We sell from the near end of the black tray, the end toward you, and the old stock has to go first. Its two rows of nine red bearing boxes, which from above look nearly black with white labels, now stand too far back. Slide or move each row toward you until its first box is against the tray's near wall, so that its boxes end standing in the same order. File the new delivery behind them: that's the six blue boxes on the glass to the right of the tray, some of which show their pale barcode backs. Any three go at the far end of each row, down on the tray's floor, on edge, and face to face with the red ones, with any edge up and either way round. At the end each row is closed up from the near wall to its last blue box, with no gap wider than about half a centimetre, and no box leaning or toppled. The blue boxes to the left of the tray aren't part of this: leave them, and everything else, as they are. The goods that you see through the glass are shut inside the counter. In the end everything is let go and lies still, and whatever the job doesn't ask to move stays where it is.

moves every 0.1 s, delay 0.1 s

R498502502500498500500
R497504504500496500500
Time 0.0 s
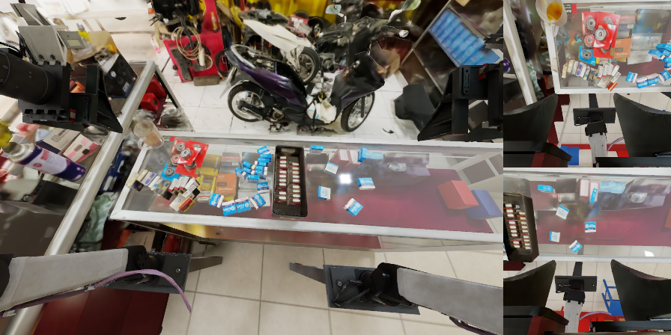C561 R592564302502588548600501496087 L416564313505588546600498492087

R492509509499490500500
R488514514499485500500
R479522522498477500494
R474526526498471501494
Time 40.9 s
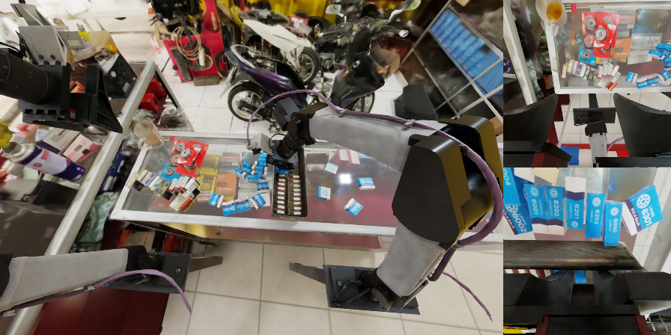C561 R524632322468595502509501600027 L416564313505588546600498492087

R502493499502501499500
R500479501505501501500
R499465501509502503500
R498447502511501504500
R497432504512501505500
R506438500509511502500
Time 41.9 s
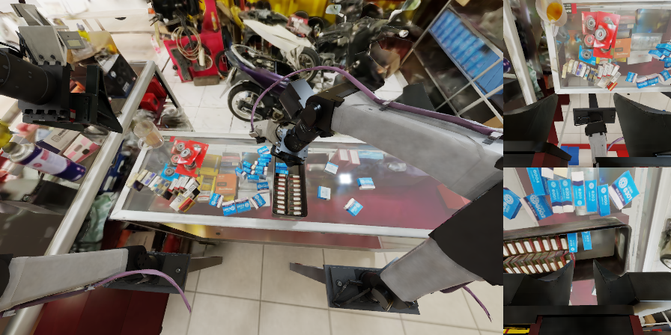C561 R529613318472595515531494595036 L416564313505588546600498492087

R547490477495556489507
R550492476494558490510
R551492478495559492506
R553491479495560493509
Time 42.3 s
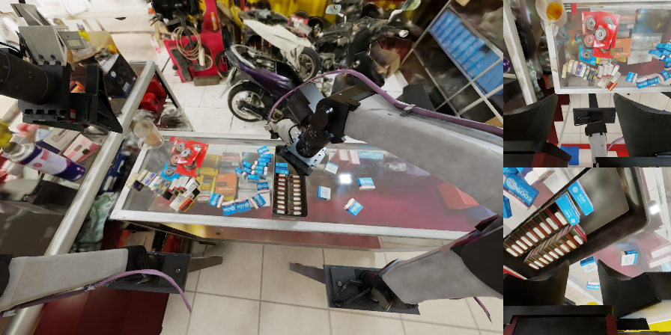C561 R541614308492599512573498568047 L416564313505588546600498492087

R552491478495560494506
R550492477494559495510
R549493476494558497507
R548494475494557499510
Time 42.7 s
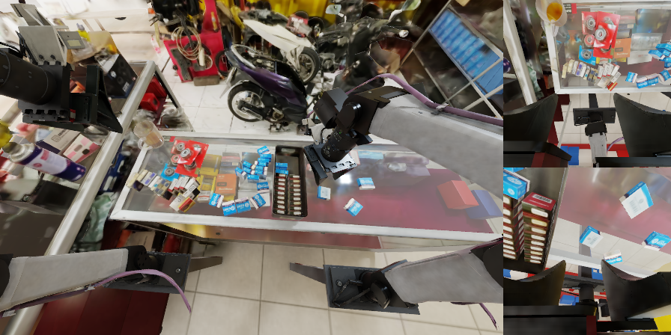C561 R557614299502600501599498517059 L416564313505588546600498492087

R547494474494556500506
R544495473494555502509
R541496473494553504506
R536496474495548505508
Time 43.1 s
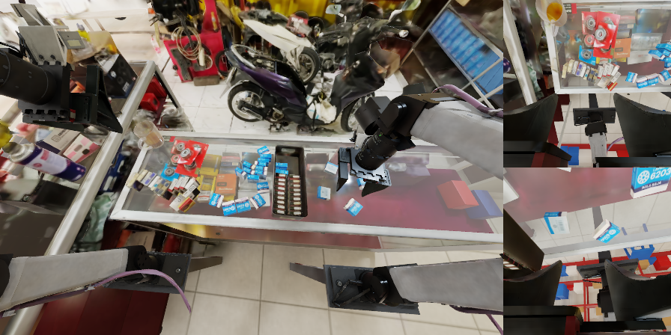C561 R573615290498599490592497460070 L416564313505588546600498492087

R532496476496543505505
R521507488498531503500
R514519498500521502500
R506521503500512501500
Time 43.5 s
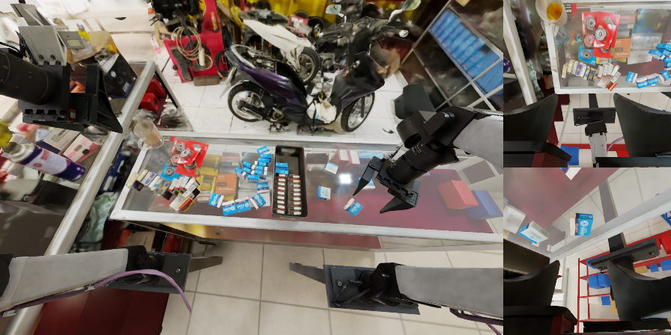C561 R581618285489599488572500430075 L416564313505588546600498492087

R504518502499508500500
R503510501499505499500
R504504500499504499500
R504500499499503499500
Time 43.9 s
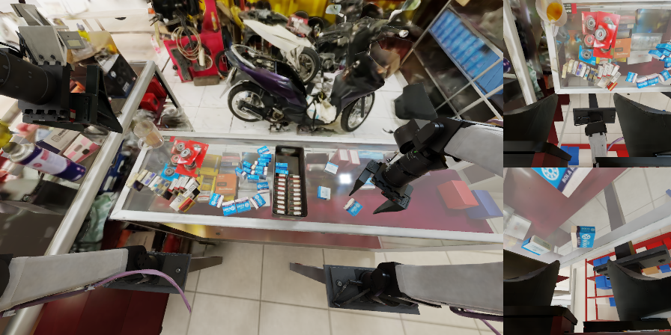C561 R581622286487598488569500427075 L416564313505588546600498492087

R504500500499503498500
R505500500500503498500
R505500500500503498500
R505499500500503498500
R505499500500503498500
R505499500500503498500
R505499500500503498500
R505499500500503498500
R504499500500503498500
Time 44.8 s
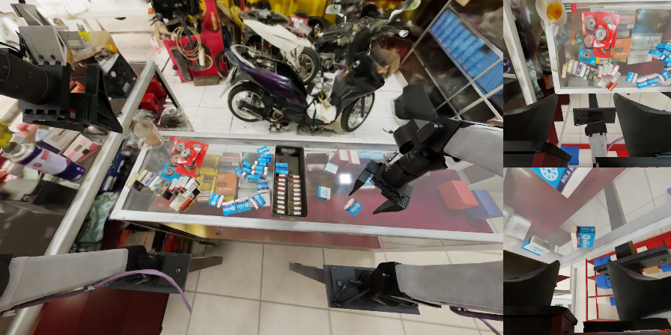C561 R581622286487598488568500427075 L416564313505588546600498492087

R503499500
R502499500
R502499500
R502499500
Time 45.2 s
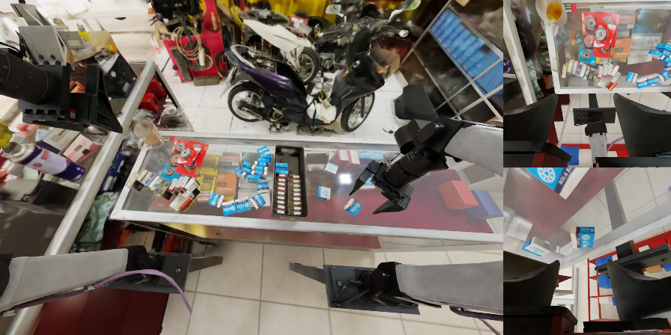C561 R581622286487598488567500426075 L416564313505588546600498492087

R502499500
R502499500
R502499500
R502499500
R502499500
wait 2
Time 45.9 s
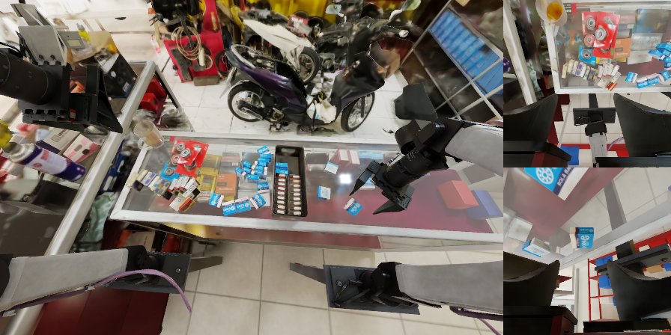C561 R581623286488598488566499425075 L416564313505588546600498492087

hold
hold
R500503500
R499508500
R498519497499500501500
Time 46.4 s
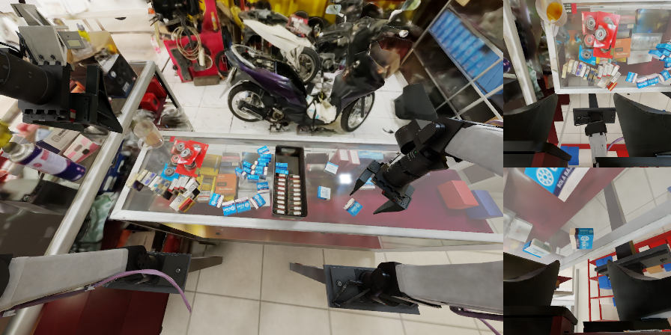C561 R582623287488599489566500425075 L416564313505588546600498492087

R497527494497500501500
R497532492495500501500
R496535491494501502500
R496529492494500502500
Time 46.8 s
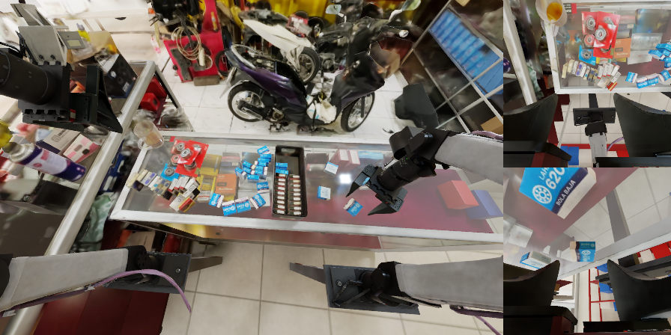C561 R582632286488599490566500425075 L416564313505588546600498492087

R496522493495500502500
R497514494497500501500
R497509494497500501500
R498505497498500501500
